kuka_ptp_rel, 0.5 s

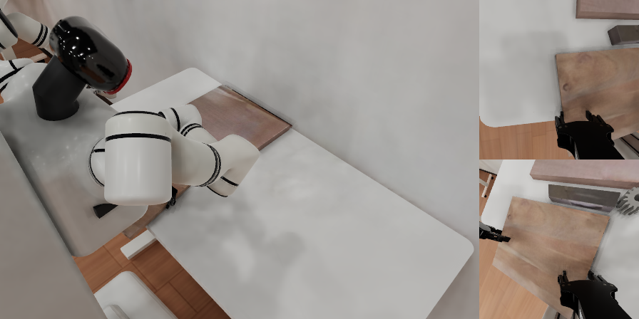R joints 55 125 -139 -73 53 72 47, 181 72 31, -13 25 -96, 42 -86 -28, 59. L joints -21 -59 151 81 -100 -51 -4, 162 367 30, -16 -19 -97, -1 -98 19, 59. Camera -174 -562 894, 52 47 -71, 68 -73 1

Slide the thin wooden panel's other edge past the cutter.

R: PTP_REL {A1 6.07, A2 -0.71, A3 -2.90, A4 3.50, A5 5.33, A6 -4.31, A7 2.21}
L: PTP_REL {A1 0.36, A2 -0.13, A3 -0.97, A4 -3.00, A5 -1.81, A6 -1.30, A7 3.65}
